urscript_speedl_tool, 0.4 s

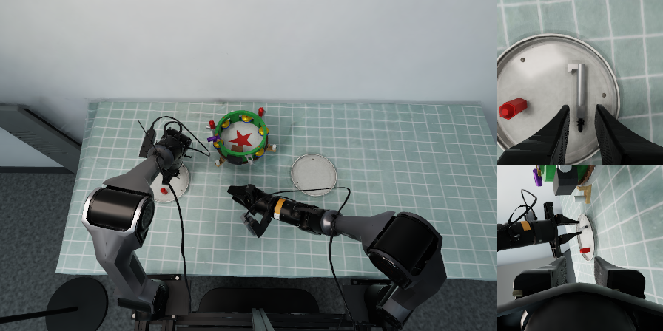R -38 748 228, -86 32 39, 26 94 -20, 33. L -249 814 333, -31 95 7, 17 -2 99, 24. Camera 851, 0 92 39, 100 0 0

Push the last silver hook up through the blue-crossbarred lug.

speedl(in_tool([-0.001, 0.002, 0.001, 0.00, -0.01, -0.01]), a=5) # right
rq_move(168) # right
speedl(in_tool([0.000, 0.000, 0.001, 0.00, 0.00, 0.00]), a=5) # left
rq_move(194) # left
